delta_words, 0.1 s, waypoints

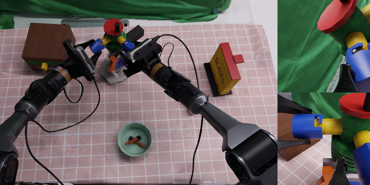R -23 700 427, -62 34 71, 75 -1 66, 57. L -136 702 434, 57 24 79, 44 72 -54, 35. Camera 912, 1 93 37, 100 -1 0

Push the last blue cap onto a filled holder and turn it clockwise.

R right 5 down 1 near 1 tipnear 1 cw 1 open 1 L tipaway 0 close 35
